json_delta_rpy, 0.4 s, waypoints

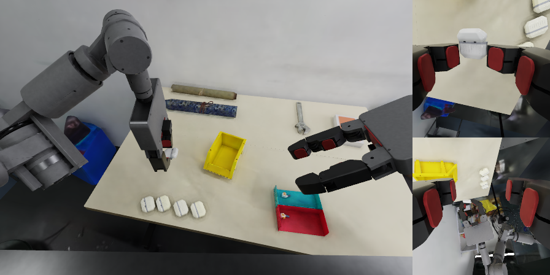R 438 -240 992, 1 79 -61, -97 16 20, 106. L 564 162 863, 9 0 -100, -100 3 -9, 28. Base. Camera 138 0 1439, 67 2 -74, 2 -100 -1

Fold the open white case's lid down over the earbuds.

{"right": {"position": {"x": 0.1, "y": -0.1, "z": 0.3}, "rotation": {"roll": 0.0, "pitch": 0.0, "yaw": -0.1}}, "left": {"position": {"x": 0.1, "y": 0.7, "z": -0.2}, "grip": 0.18}, "base": {"forward": 0.9, "left": 1.2, "turn_left": -1.1}}
